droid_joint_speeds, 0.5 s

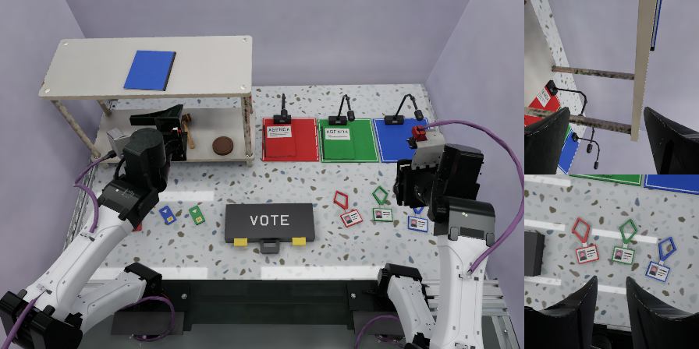R joints -10 43 61 -61 -13 -13, 199 -311 244, 74 10 -67, 14 -99 1, 29. L joints -26 54 50 -12 -29 -94, 334 202 318, 97 7 -24, 24 -5 97, 80. Camera -176 -5 964, 49 2 -87, 0 -100 -2

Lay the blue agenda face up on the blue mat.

[0.00, 0.00, 0.00, 0.00, 0.00, 0.00, 0.66, 0.53, -0.03, 0.15, 0.12, 0.35, 0.44, 0.08]
